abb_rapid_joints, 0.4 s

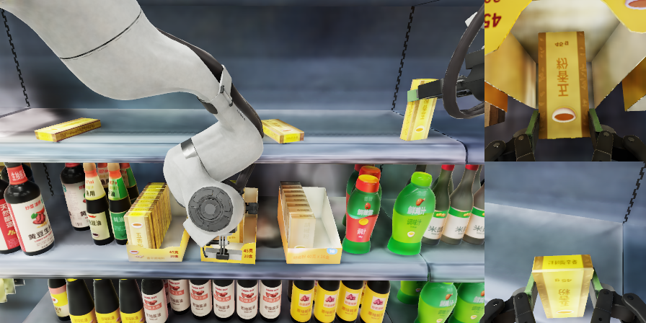R joints -7 -27 4 -145 105 155 -112, 562 -358 420, 88 33 -34, 35 -94 0, 57. L joints -21 23 -9 -125 134 146 32, 599 59 116, 86 -6 -51, 6 100 -1, 56. Camera -74 27 520, 93 1 -37, 1 -100 0
T_ROB_R: MoveAbsJ [-7.2,-26.6,4.0,-144.5,105.2,155.5,-111.6], vmax, fine, tool0;
T_ROB_R: g_MoveTo 57.0;
T_ROB_L: MoveAbsJ [-21.0,22.6,-9.3,-124.8,133.7,145.7,31.8], vmax, fine, tool0;
T_ROB_L: g_MoveTo 55.9;

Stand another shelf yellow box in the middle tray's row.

T_ROB_R: MoveAbsJ [-7.0,-27.0,3.6,-144.9,104.2,155.0,-111.2], vmax, fine, tool0;
T_ROB_R: g_MoveTo 42.6;
T_ROB_L: MoveAbsJ [-21.5,22.7,-8.6,-124.9,133.8,145.6,31.8], vmax, fine, tool0;
T_ROB_L: g_MoveTo 42.7;
